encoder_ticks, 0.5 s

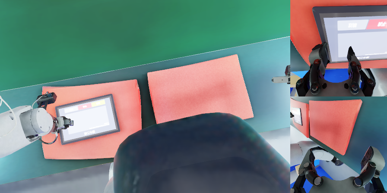R joints -154 -18 155 -88 30 -32 77, 289 -480 175, 28 62 -74, 22 -79 -58, 121. L joints 136 42 -92 -115 -49 13 -18, 275 342 42, 0 -9 -100, 4 -100 9, 47. Camera 188 27 958, 15 -3 -99, -19 -98 0
301,1847,3807,1047,2386,1688,2921,121,3596,2524,999,737,1492,2197,1845,47

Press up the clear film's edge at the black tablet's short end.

301,1847,3807,1047,2386,1688,2921,121,3602,2540,987,726,1480,2235,1856,38
